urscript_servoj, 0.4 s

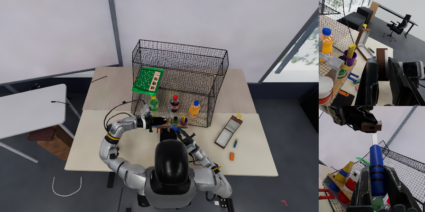R joints 3 -39 19 -24 -6 -36 -3, 241 -49 210, 60 66 45, 38 -73 57, 16. L joints -52 59 -8 -12 -101 59 -25, 262 21 278, 15 -98 -11, -90 -18 39, 13. Camera -150 38 1027, 55 1 -83, 0 -100 -1
servoj([0.0549, -0.6841, 0.3324, -0.4110, -0.0976, -0.6249, -0.0469]) # right
rq_move(204) # right
servoj([-0.9150, 1.0360, -0.1355, -0.2176, -1.7615, 1.0262, -0.4450]) # left
rq_move(214) # left

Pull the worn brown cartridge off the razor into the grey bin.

servoj([0.0563, -0.6841, 0.3322, -0.4095, -0.0976, -0.6245, -0.0434]) # right
rq_move(255) # right
servoj([-0.9213, 1.0394, -0.1258, -0.2162, -1.7647, 1.0256, -0.4423]) # left
rq_move(255) # left
